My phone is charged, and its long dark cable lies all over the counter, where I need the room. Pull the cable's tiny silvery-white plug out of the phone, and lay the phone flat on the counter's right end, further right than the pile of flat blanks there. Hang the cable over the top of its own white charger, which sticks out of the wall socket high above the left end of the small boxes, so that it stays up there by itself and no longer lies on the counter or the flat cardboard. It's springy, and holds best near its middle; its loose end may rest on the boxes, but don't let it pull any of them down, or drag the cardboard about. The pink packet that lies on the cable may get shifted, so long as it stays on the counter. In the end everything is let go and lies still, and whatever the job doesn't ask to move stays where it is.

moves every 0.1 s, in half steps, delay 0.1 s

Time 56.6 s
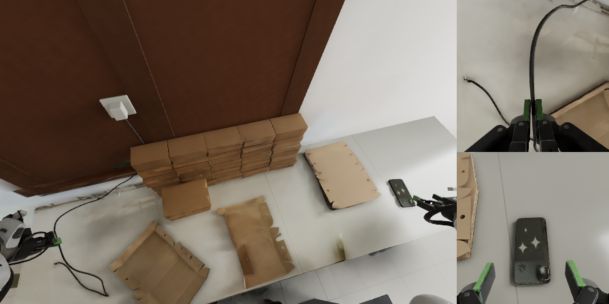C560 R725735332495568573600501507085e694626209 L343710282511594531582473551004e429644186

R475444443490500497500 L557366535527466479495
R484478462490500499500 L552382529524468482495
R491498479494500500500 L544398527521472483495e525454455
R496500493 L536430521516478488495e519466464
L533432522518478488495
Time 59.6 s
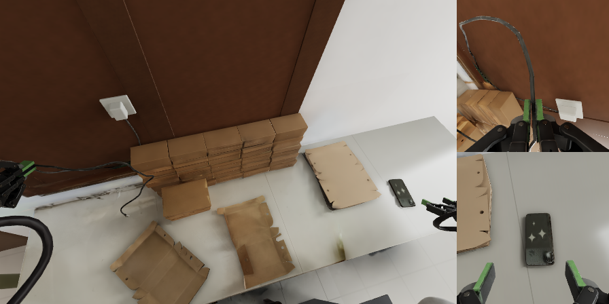C560 R722728325495571570600500507085e680613205 L374621314497548587513413548004e453615171

L561470542509480490495
L551480533506482493495
L554486536504484493495
L558488537504482493495
L565488543506482493495
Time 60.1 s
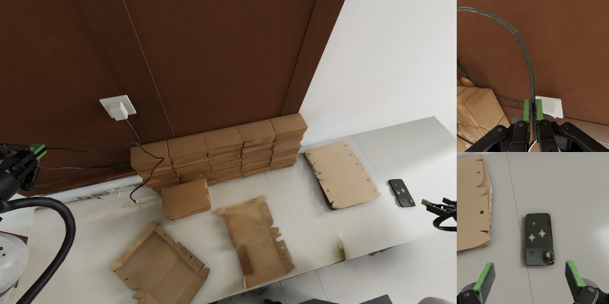C560 R722728325495571570600500507085e680613205 L384613322493543590506410543004e459611173

L553496534504484495495
L554502536501486496495
L557504539501486496495
L564502545502484494495
L552508536501486496495
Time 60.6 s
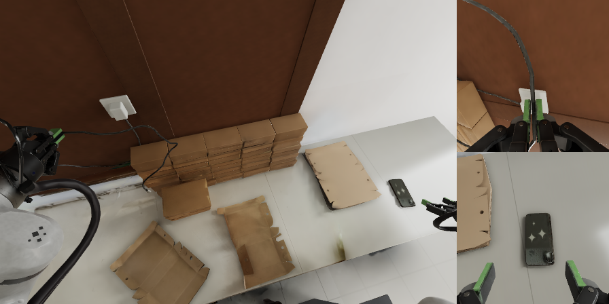C560 R722728325495571570600500507085e680613205 L396608330490539591501408540004e465608176

L553510540501486496495
L556510543501486496495
L565506550504486495495
L553508540503488497495
L554508543503488497495
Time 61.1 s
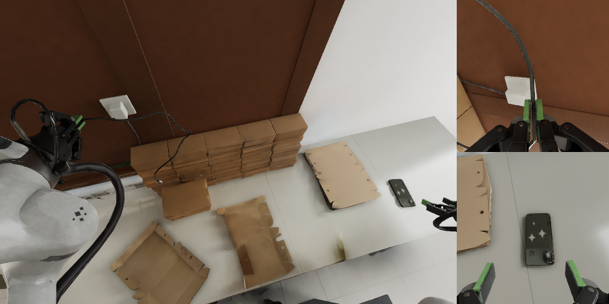C560 R722728325495571570600500507085e680613205 L408605338487537592498407538004e472605181

L551508541503488497495
L551508541503488497495
L545510538501488496495
L529512529501488496495
L519510522501488498495
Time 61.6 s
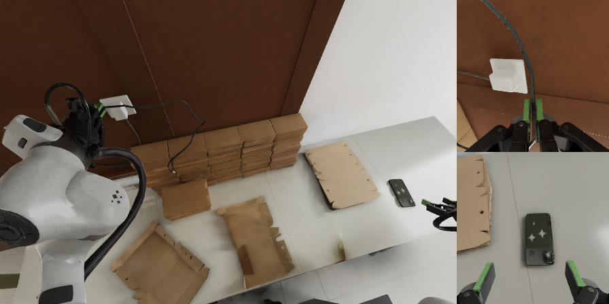C560 R722728325495571570600500507085e680613205 L419604345485536592496407536004e478604185

L512508518502490499495
L510504515502492499495
L509504513502492499495
L509504511503492497495
L509504511503492497495
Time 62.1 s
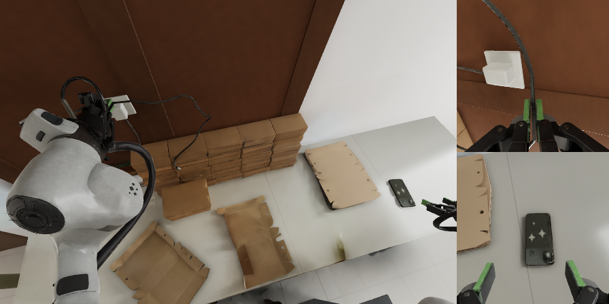C560 R722728325495571570600500507085e680613205 L422604348483535592495407535004e482604188

L509504511501492498495
L507504510501492498495
L502506507501494498495
L499506502502494499495
L494508498
